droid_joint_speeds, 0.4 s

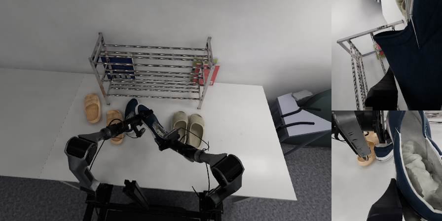R joints 38 94 -32 -22 -32 27, 286 -10 112, 55 71 -45, 70 -68 -23, 69. L joints -14 101 -45 48 -47 77, 396 68 165, 64 -73 -23, 5 34 -94, 67. Camera -134 -47 1042, 54 2 -84, 6 -100 2

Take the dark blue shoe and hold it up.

[0.01, 0.00, 0.01, 0.00, -0.01, -0.01, 0.72, 0.00, 0.00, 0.00, 0.01, 0.00, -0.01, 0.73]
